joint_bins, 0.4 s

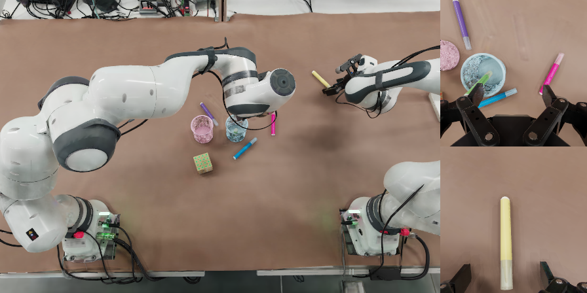R joints -44 36 41 -140 3 190 -51, 570 -477 16, 40 30 -87, 60 -80 0, 84. L joints -51 37 -19 -85 31 118 -101, 355 -100 160, 23 7 -97, 35 -94 2, 85. Camera -95 25 1038, 35 0 -94, -1 -100 -1

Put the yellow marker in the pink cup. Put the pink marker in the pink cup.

128 128 128 128 128 128 128 255 108 160 136 165 147 128 139 255
